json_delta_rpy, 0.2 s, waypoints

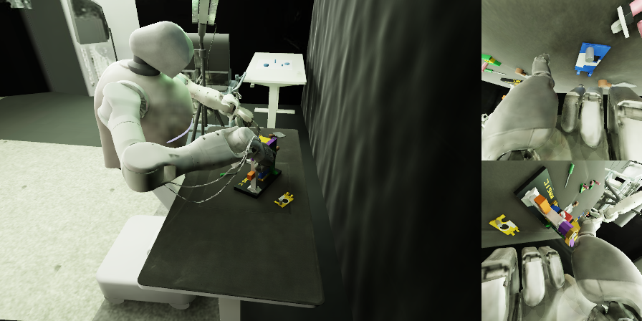R 464 -120 200, -22 54 -82, -95 6 29, 93, tips -67 -41 197, -70 -152 196, -28 -79 96, -7 -84 89, 10 -90 78. L 406 436 37, 18 -20 -96, 97 19 15, 92, tips -56 43 197, -57 151 197, -25 77 97, -6 79 93, 13 85 83. Camera 473 -1095 816, -6 84 -53, 100 7 0

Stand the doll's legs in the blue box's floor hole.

{"right": {"position": {"x": 0.1, "y": 0.0, "z": -0.1}, "grip": 1.00, "thumb": {"thumb_x": 0.2, "thumb_y": -0.7, "thumb_z": 0.2}, "index": {"index_x": 0.1, "index_y": 0.2, "index_z": 0.1}, "ring": {"ring_x": 0.0, "ring_y": -0.1, "ring_z": -0.1}}, "left": {"position": {"x": -19.5, "y": 77.8, "z": 26.7}, "rotation": {"roll": 5.0, "pitch": 7.7, "yaw": 0.3}, "grip": 0.96, "thumb": {"thumb_x": 0.1, "thumb_y": 0.4, "thumb_z": 0.1}, "index": {"index_x": 0.2, "index_y": -0.4, "index_z": 0.1}, "middle": {"middle_x": 0.0, "middle_y": 0.0, "middle_z": -0.1}, "ring": {"ring_x": 0.0, "ring_y": 0.0, "ring_z": 0.1}, "little": {"little_x": -0.1, "little_y": 0.2, "little_z": -0.1}}}
